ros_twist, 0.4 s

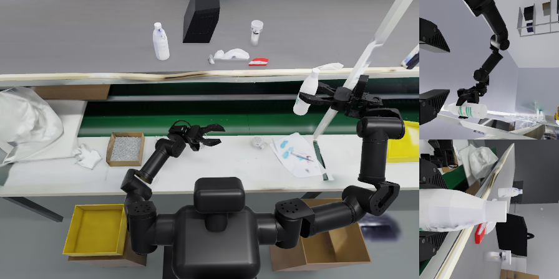R 530 -388 522, 53 82 -21, 84 -54 -2, 59. L 450 -52 304, -31 -85 42, 94 -34 0, 61. Camera -160 42 1263, 52 -3 -85, -3 -100 2

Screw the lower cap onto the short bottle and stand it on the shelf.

right_twist: {linear: {x: -0.007, y: -0.100, z: 0.101}, angular: {x: -0.02, y: -0.02, z: -0.30}}
right_gripper: {position: 0.019}
left_twist: {linear: {x: 0.000, y: 0.000, z: 0.000}, angular: {x: 0.00, y: 0.00, z: 0.00}}
left_gripper: {position: 0.062}
